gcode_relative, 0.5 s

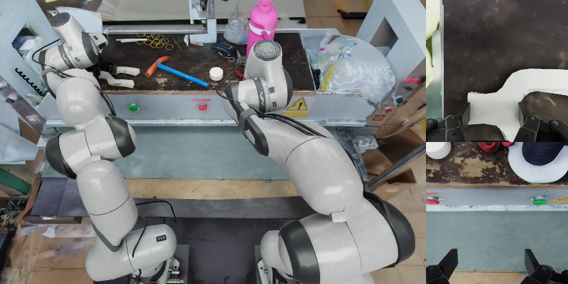R 527 -119 441, 31 0 -95, 0 -100 0, 88. L 746 509 370, 27 -2 -96, -7 -100 0, 64. Camera -108 -1 1203, 51 2 -86, 1 -100 -2

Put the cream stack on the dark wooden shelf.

T1 G91 G1 X0.1 Y0.3 Z0.1 A0.0 B0.0 C0.0 S88.4
T2 G91 G1 X1.2 Y0.2 Z-0.2 A0.0 B0.0 C0.0 S25.0
